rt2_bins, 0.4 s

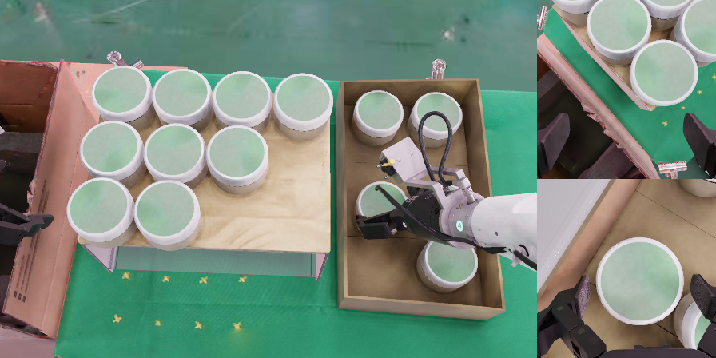R 575 -150 65, 40 26 -88, 54 -84 0, 96. L 487 336 298, 33 -32 -89, -69 -72 0, 96. Camera 235 28 969, 39 1 -92, 4 -100 0

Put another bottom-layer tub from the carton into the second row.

0 130 129 119 128 128 128 0 128 128 128 128 128 128 1
